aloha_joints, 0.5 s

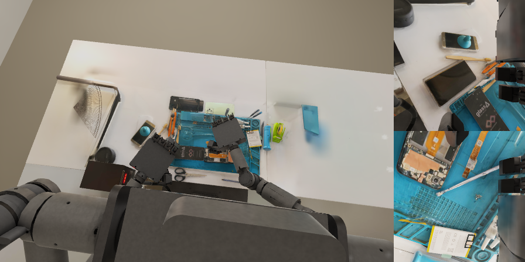R joints 109 -120 44 17 -115 -35 -72, 354 -46 35, -16 -27 -95, -94 34 7, 71, tips -106 -35 153, -140 -108 148, -121 -131 149, -51 -80 42, -35 -101 41. L joints -25 -99 -73 112 -141 -32 11, 209 220 151, 7 26 -96, 96 23 13, 76, tips -107 43 150, -142 125 146, -117 143 148, -47 84 40, -29 104 40. Camera 87 50 1035, 29 4 -96, 14 -99 0
[-0.428, -1.726, -1.271, 1.952, -2.459, -0.567, 0.199, 0.45, -0.107, 0.043, 0.150, -0.142, 0.125, 0.146, -0.117, 0.143, 0.148, -0.047, 0.084, 0.040, -0.029, 0.104, 0.040, 1.907, -2.100, 0.775, 0.294, -2.005, -0.614, -1.261, 0.44, -0.106, -0.035, 0.153, -0.140, -0.108, 0.148, -0.121, -0.131, 0.149, -0.051, -0.080, 0.042, -0.035, -0.101, 0.041]

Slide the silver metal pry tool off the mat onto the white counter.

[-0.428, -1.726, -1.271, 1.952, -2.459, -0.567, 0.199, 0.45, -0.107, 0.043, 0.150, -0.142, 0.125, 0.146, -0.117, 0.143, 0.148, -0.047, 0.084, 0.040, -0.029, 0.104, 0.040, 1.857, -2.062, 0.780, 0.380, -2.002, -0.595, -1.304, 0.43, -0.106, -0.035, 0.153, -0.140, -0.108, 0.149, -0.120, -0.131, 0.148, -0.052, -0.080, 0.042, -0.035, -0.102, 0.040]
